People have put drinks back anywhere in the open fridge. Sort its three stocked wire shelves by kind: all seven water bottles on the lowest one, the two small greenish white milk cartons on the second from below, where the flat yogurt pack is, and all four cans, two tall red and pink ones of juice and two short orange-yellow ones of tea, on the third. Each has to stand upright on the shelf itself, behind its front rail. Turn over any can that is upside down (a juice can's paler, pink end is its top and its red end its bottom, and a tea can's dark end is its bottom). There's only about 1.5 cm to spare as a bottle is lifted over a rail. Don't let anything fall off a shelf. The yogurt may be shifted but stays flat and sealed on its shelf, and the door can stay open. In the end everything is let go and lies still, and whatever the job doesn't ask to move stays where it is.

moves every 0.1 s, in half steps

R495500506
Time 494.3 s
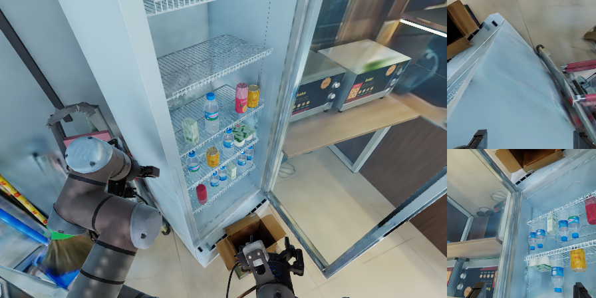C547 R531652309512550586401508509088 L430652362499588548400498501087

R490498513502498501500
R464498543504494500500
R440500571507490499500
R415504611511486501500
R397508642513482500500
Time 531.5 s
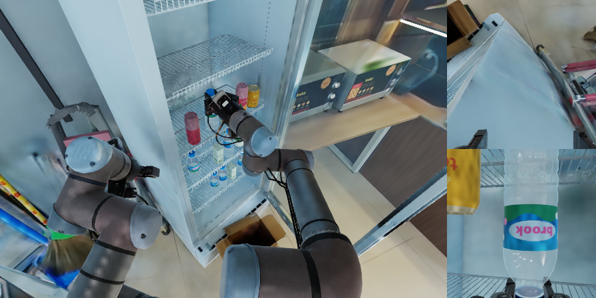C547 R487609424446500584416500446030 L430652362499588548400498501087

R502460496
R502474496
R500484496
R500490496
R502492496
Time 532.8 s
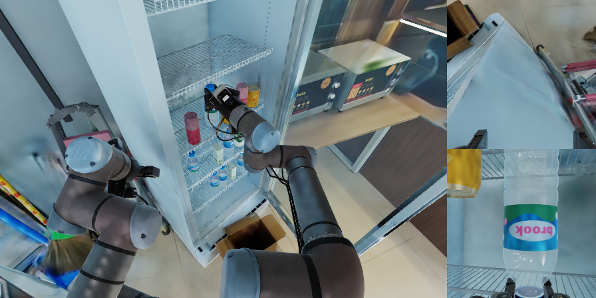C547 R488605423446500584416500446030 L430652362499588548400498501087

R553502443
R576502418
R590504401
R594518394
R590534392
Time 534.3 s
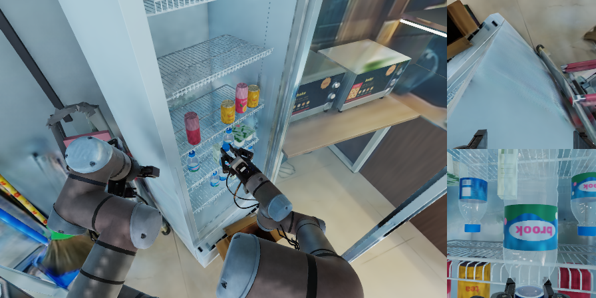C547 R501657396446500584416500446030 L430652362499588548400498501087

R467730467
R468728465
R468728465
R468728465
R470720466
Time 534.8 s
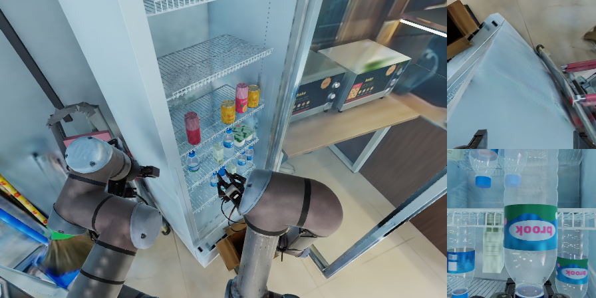C547 R496691392446500584416500446030 L430652362499588548400498501087

R469712468
R468674479
R468636492
R454590518
R443554542
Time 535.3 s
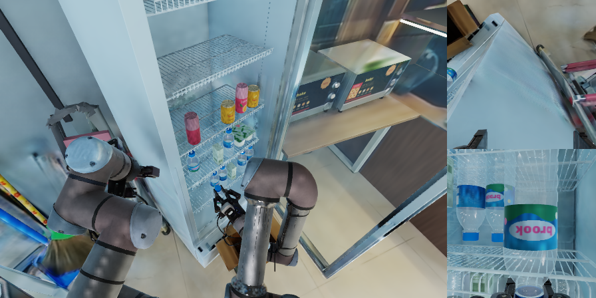C547 R491715390446500584416500446030 L430652362499588548400498501087

R428530566
R417516583
R411510591
R409502596
R419508584
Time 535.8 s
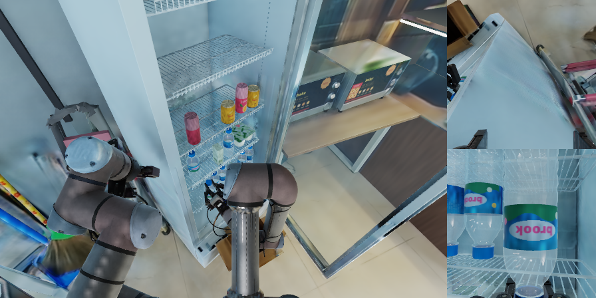C547 R480718402446500584416500446030 L430652362499588548400498501087

R432514570
R451530548
R469546529
R483554517
R492554507
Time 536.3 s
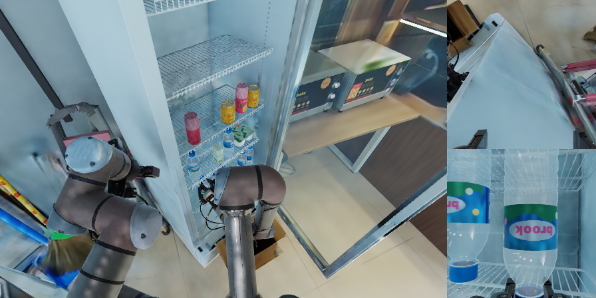C547 R473722409446500584416500446030 L430652362499588548400498501087

R496542503
R497530501
R498520499
R498512499
R498508499
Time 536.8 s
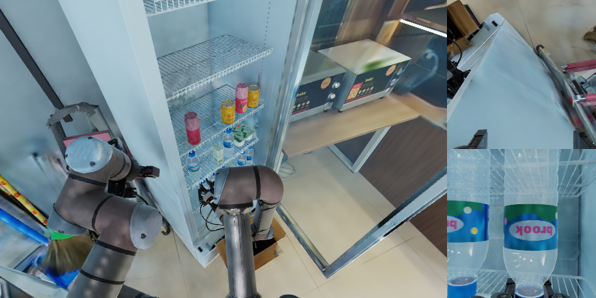C547 R472726409446500584416500446030 L430652362499588548400498501087

R498506499
R498504499
hold
hold
hold
hold
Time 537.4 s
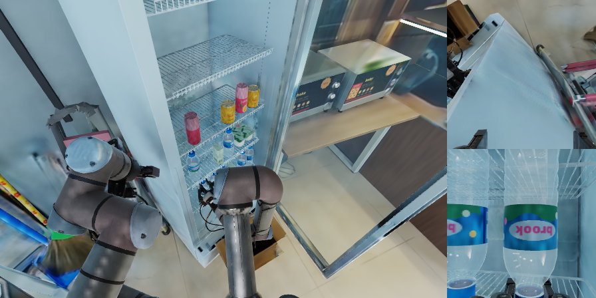C547 R472727409446500584416500446030 L430652362499588548400498501087

R502500501500500500516
R503500499500500500516
R506500492500500500516
R511500485500500500516
R529498456500500500515
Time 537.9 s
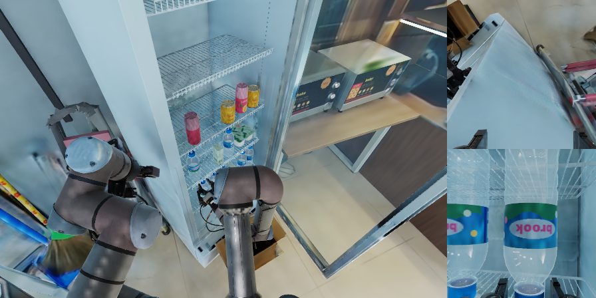C547 R473727408446500584416500446046 L430652362499588548400498501087

R546498429
R559472402
R567448384500498500500
R556398389500494500500
R542350400500492500500
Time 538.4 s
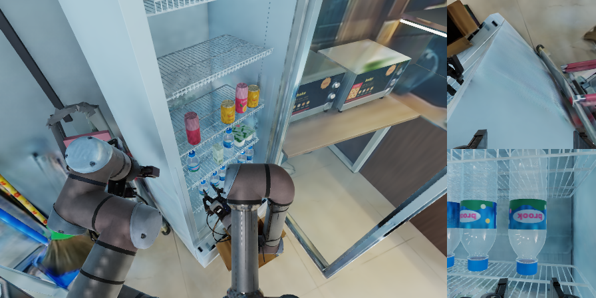C547 R481721395445500584416500445046 L430652362499588548400498501087

R515316430501492498500
R496294456501490498500
R481284475501490498508
R471278486500490500508
R470298493500490500508
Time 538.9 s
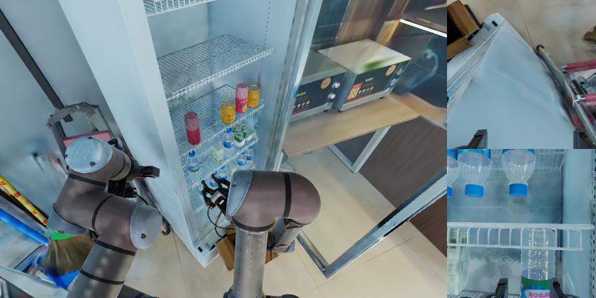C547 R481691389441500581419500441049 L430652362499588548400498501087

R469316495500492500508
R478364496500494500500
R484406497
R490444498
R495468497
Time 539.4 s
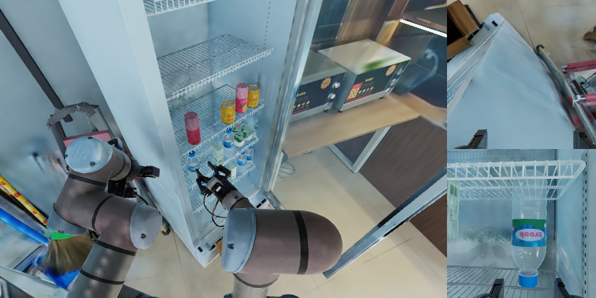C547 R478673388439500579421500439054 L430652362499588548400498501087

R496484498
R498490499
R500494500
hold
hold
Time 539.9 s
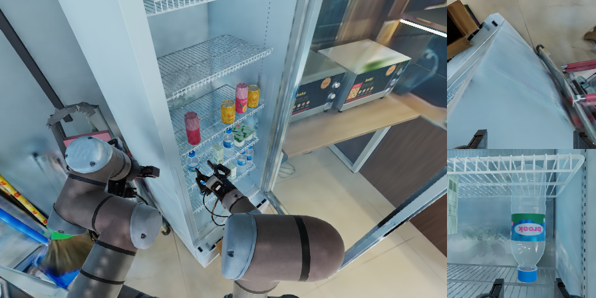C547 R478671388439500579421500439054 L430652362499588548400498501087

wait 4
R496502503
R492500507
R477500527
R464502545
R448502564
R437504579
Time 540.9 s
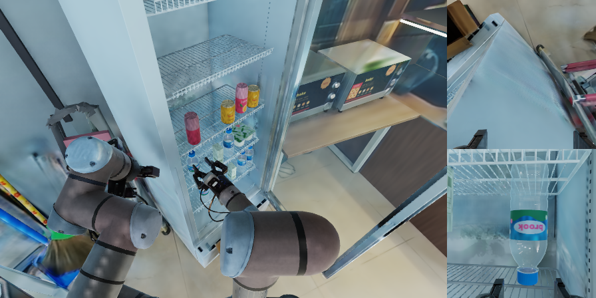C547 R474670393439500579421500439054 L430652362499588548400498501087

R437504579
R441504574
R455504554
R470504537
R482504520
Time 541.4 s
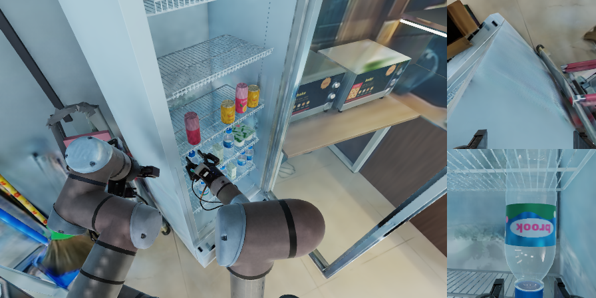C547 R466670403439500579421500439054 L430652362499588548400498501087

R490504511
R495504506500500500460
R496504505500500500460
R497504501500500500460
hold
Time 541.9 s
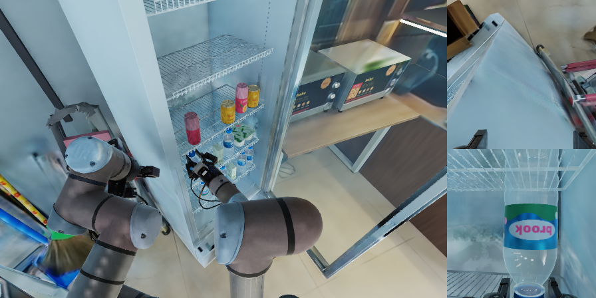C547 R465670404439500579421500439036 L430652362499588548400498501087

R501494498500500500460
R501488498500500500471
R501466498500500500471
R501446498500500500471
R501442498
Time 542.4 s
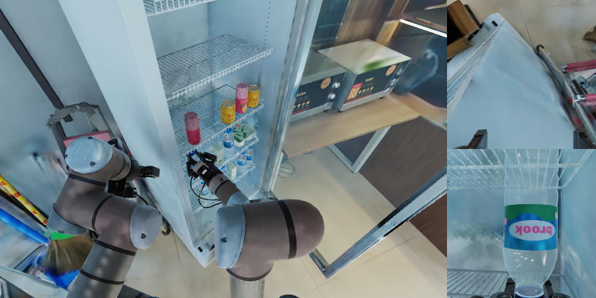C547 R465669404439501579421500439030 L430652362499588548400498501087

R501446498
R501462498
R501474498
R501484498
R501488498
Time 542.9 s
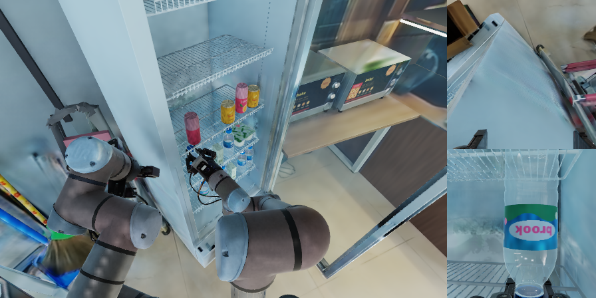C547 R465663404439501579421500439030 L430652362499588548400498501087

R501492498
R501494498
R501496498
hold
hold
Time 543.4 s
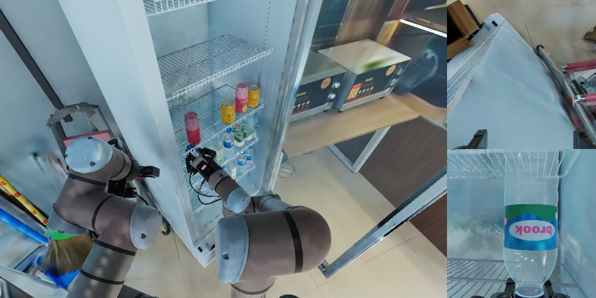C547 R465662404439500579421500439030 L430652362499588548400498501087

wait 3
R506502496
R511502490
R533502467
R553500443
R576500418
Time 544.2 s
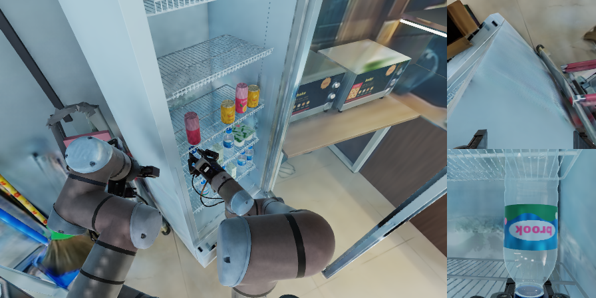C547 R468662401439500579421500439030 L430652362499588548400498501087

R590500401
R596504394
R595508392
R570542407500496500490
R546574424500494500490
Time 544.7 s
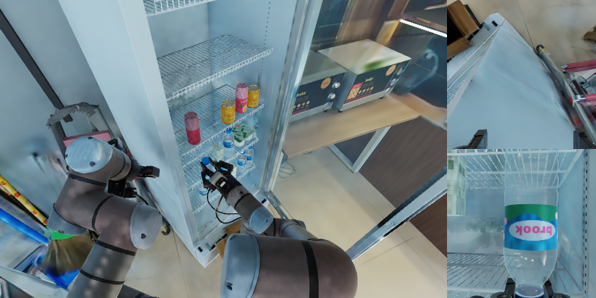C547 R482664385438500579421500438030 L430652362499588548400498501087

R516624441500490500490
R495664454500488500490
R481694460500486500490
R473712463500484500490
R470718464500484500490
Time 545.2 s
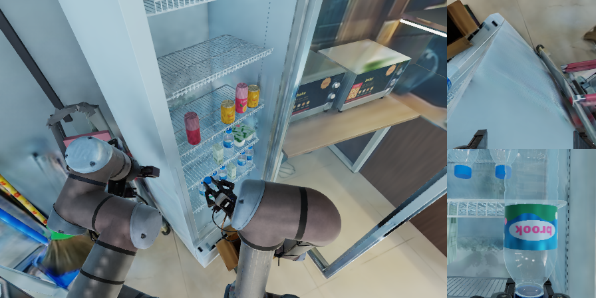C547 R483684379434500575425500434030 L430652362499588548400498501087

R468720465500484500490
R472690469500486500490
R475662473500490500490
R476612485500492500490
R478572496500494500490
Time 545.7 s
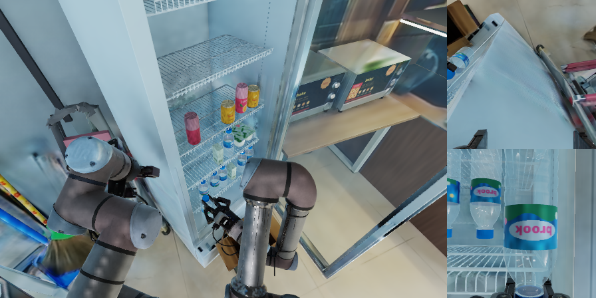C547 R478714375429500570430500429030 L430652362499588548400498501087

R463540522500492500490
R450522545500490500490
R433512568498488499490
R419506584498486499490
R410500593500484500490
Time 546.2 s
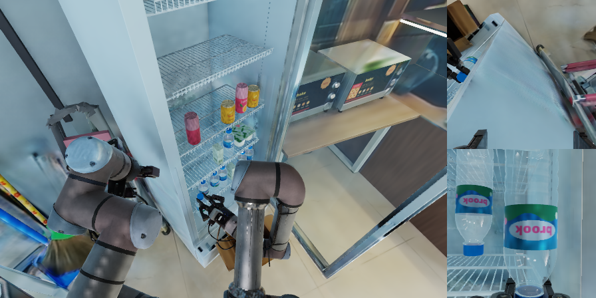C547 R471718382425500566434500425030 L430652362499588548400498501087

R407498596500484500490
R416500585500486500490
R429504573500488500490
R450518550500492500490
R468532531
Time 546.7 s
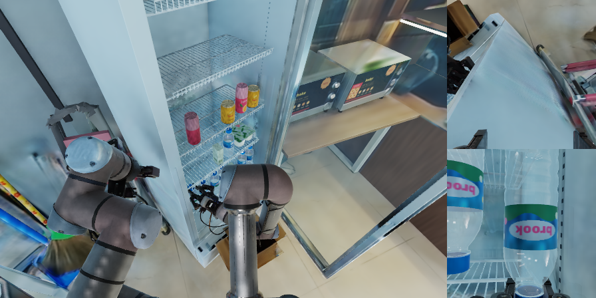C547 R460718393421500561439500421030 L430652362499588548400498501087

R481546518
R491556509
R496548505
R497540501
R498526499
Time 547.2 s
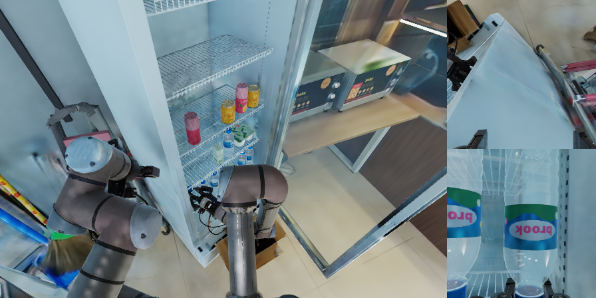C547 R458725396420500560440500420030 L430652362499588548400498501087

R498516499
R498510499
R498506499
R500504500
hold
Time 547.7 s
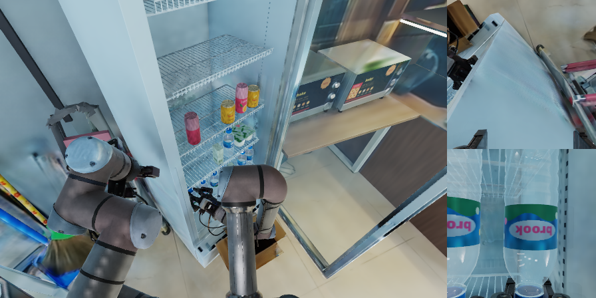C547 R458727395420500560440500420030 L430652362499588548400498501087

hold
hold
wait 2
R500500500500500500516
R500500500500500500516
R507500494500502500516
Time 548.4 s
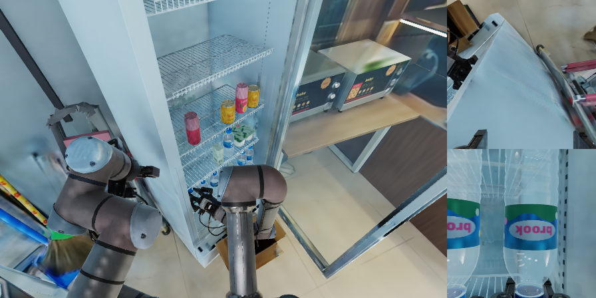C547 R458727395420500560440500420030 L430652362499588548400498501087

R514500489500504500516
R549500470500510500515
R581502454500518500500
R626508471500524500500
R660514488500530500500
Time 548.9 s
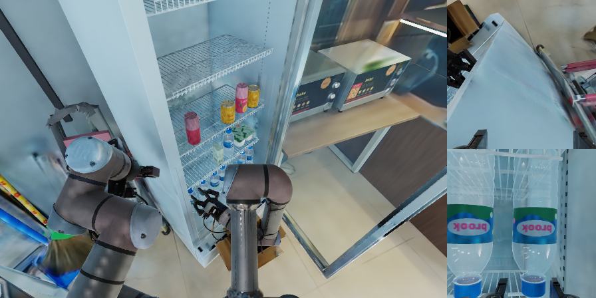C547 R464727392423500564436500423046 L430652362499588548400498501087

R675520537500528500500
R682526578500526500500
R679530612500524500508
R678532634500522500508
R677534646500520500508
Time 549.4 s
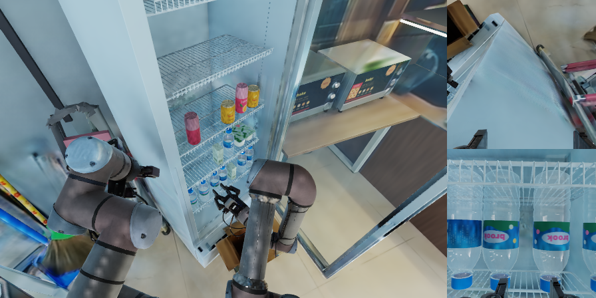C547 R493731404434500575425501434049 L430652362499588548400498501087

R677534651498520499508
R666532646498518499500
R655530636500516500500
R619524604500514500500
R588518576500510500500
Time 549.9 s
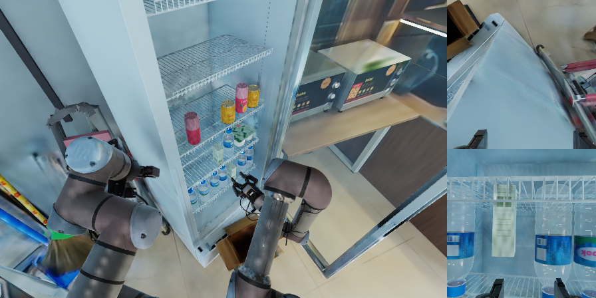C547 R517735424441500581419501441054 L430652362499588548400498501087

R553510547499506502500
R530506525
R516504514
R508502506
R503502504
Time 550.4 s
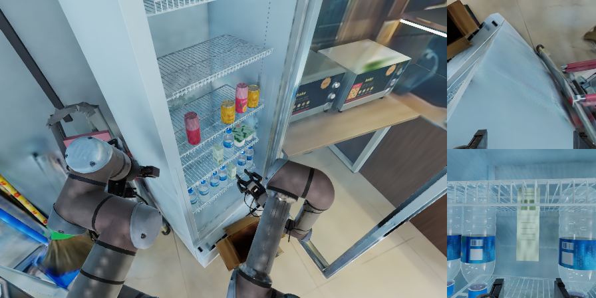C547 R522736429443500582418500443054 L430652362499588548400498501087

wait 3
R498506504500498500500
R494510508500496500500
R480526528501494498500
R465542546501492498500
R450550565501492498500
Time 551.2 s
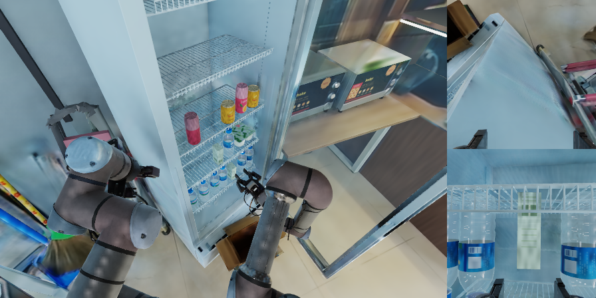C547 R520739432441500581419500441054 L430652362499588548400498501087

R439552580
R440540576
R446528569
R459516549
R474508532
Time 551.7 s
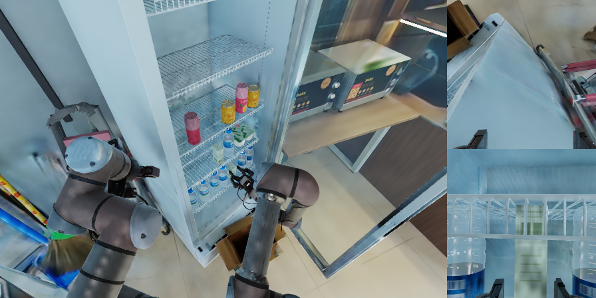C547 R512745442439500579421500439054 L430652362499588548400498501087

R485504517
R491502509
R496500505500500500460
R496500503500500500460
R498500499500500500460
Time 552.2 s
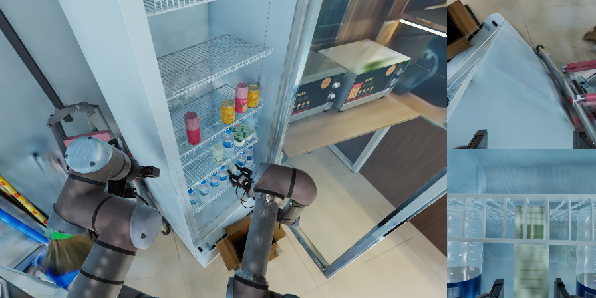C547 R511745444439500579421500439054 L430652362499588548400498501087

hold
R501492498500500500460
R501482498500500500470
R501456498500500500470
R503430499500500500470
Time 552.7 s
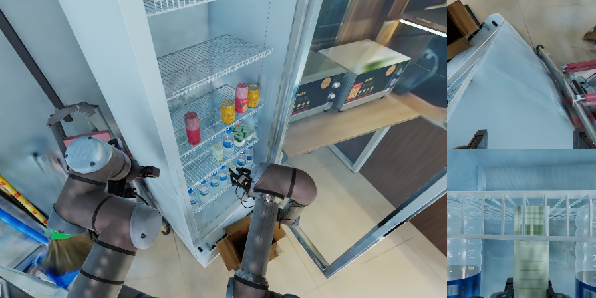C547 R511744444439500579421500439031 L430652362499588548400498501087

R503428499
R503434499
R503452499
R503468499
R502480501
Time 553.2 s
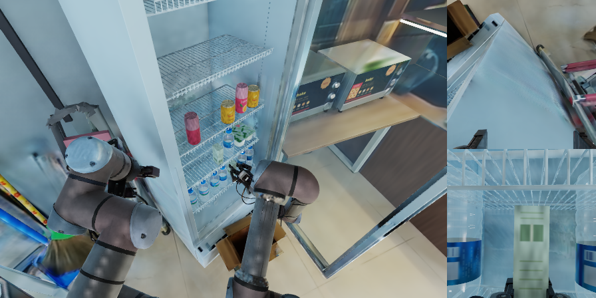C547 R511736444439500579421500439031 L430652362499588548400498501087

R502488501
R500494500
R500498500
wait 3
R505502494
R510502489
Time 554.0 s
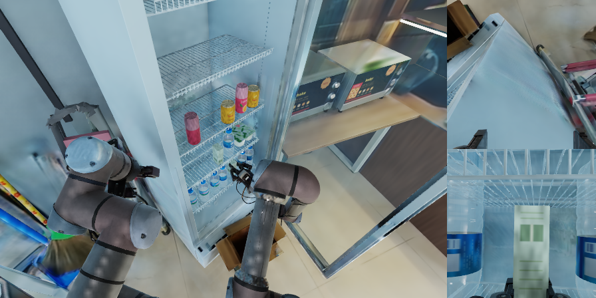C547 R511734444439500579421500439031 L430652362499588548400498501087

R528500460
R544496434
R547468394
R547442361500502500490
R529402335500504500490
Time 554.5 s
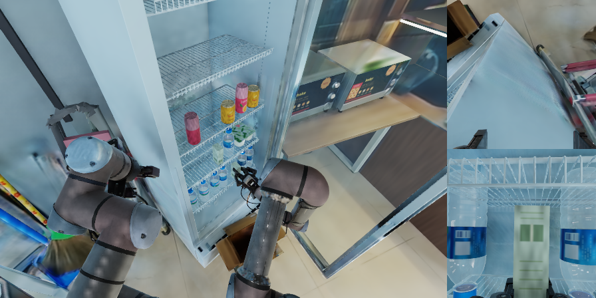C547 R517731432439500580420500439031 L430652362499588548400498501087

R510370317500506500490
R479346327500506500490
R453332341500508500490
R430326361500508500490
R413322378500508500490
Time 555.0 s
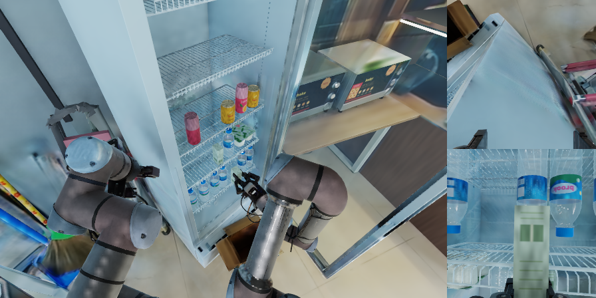C547 R515711410442500581419500442031 L430652362499588548400498501087

R404326389500506500490
R402328397500506500490
R408354422
R415378445
R422418492
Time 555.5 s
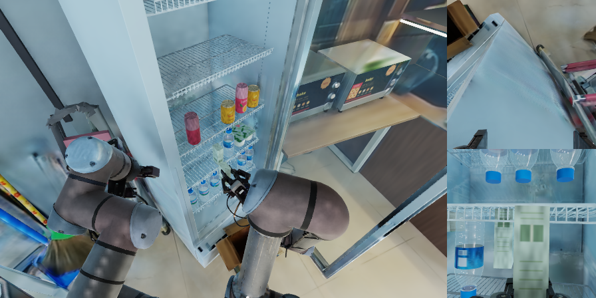C547 R500684395445500583417501445031 L430652362499588548400498501087

R425448533499502502490
R426472569
R424486592
R423494603
R425500609
